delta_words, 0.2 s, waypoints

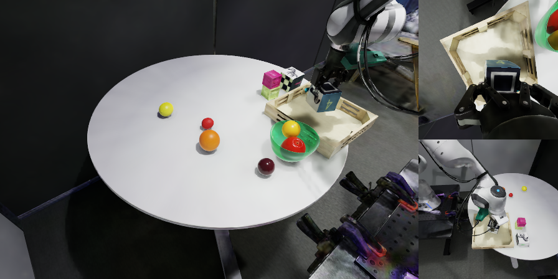R 425 485 738, -2 100 -1, -96 -2 -29, 72. Camera 603, 1 70 71, 100 -1 0

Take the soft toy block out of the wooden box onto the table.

R left 33 up 17 near 17 cw 1 tipright 1 close 41
